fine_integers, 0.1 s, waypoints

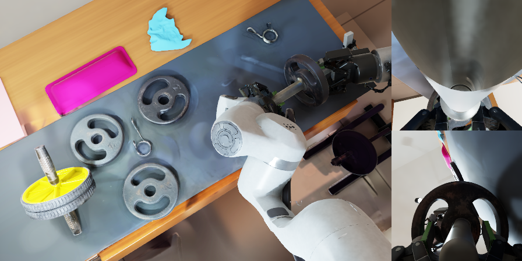R 563 -342 78, 42 89 -17, -43 3 -90, 75. L 560 -235 65, 17 -63 -75, 98 3 20, 28. Camera 390 119 1005, 22 -14 -97, -53 -85 0
56262,-34195,7798,-15819,7201,-116,7476,56021,-23522,6529,17841,17160,-4419,2769

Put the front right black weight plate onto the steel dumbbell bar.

54056,-37617,5237,-16142,7600,-49,7506,56025,-23398,6288,17889,17225,-4410,0
